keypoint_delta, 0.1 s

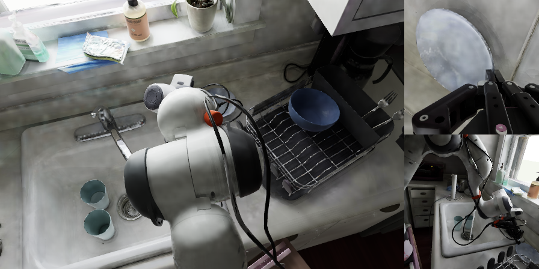R -3 953 656, 37 80 46, -77 55 -33, 5. Camera 993, 0 87 49, 100 0 0

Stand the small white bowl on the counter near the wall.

R501501500515490506486510494
